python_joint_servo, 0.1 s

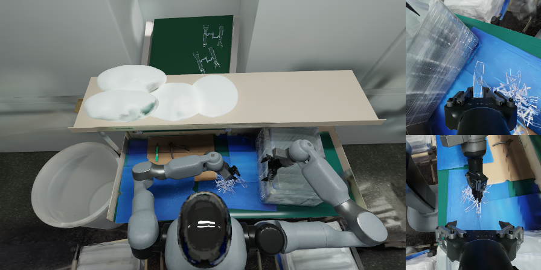R joints -142 -4 106 112 27 -28 -77, 352 -306 253, 5 40 -91, 99 -12 0, 102. L joints 7 -72 52 -96 12 17 58, 372 -203 116, 2 -55 -83, -52 70 -48, 21. Camera -85 -7 1368, 52 1 -85, -1 -100 -2
right.servo_j([-2.475, -0.067, 1.843, 1.950, 0.475, -0.482, -1.343])
right.gripper.move(0.102)
left.servo_j([0.117, -1.257, 0.913, -1.682, 0.201, 0.296, 1.006])
left.gripper.move(0.021)

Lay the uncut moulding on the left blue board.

left.servo_j([0.227, -1.087, 0.875, -1.823, 0.245, 0.181, 0.792])
left.gripper.move(0.000)
